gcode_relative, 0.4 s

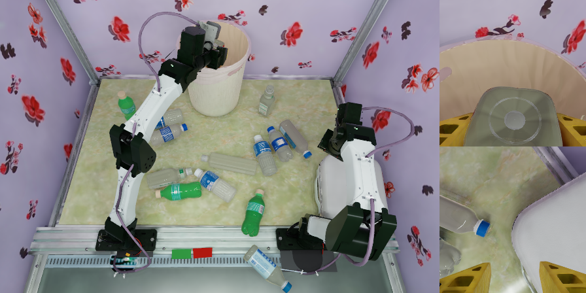R 260 -396 172, 34 -25 -91, -58 -81 1, 37. L 568 5 333, 85 -40 -34, -43 -90 0, 53. Camera -165 0 946, 49 -1 -87, -1 -100 1

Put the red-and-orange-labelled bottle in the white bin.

T1 G91 G1 X0.0 Y0.0 Z0.0 A0.0 B0.0 C0.0 S36.3
T2 G91 G1 X0.3 Y-0.4 Z-1.6 A0.1 B0.1 C0.0 S42.0
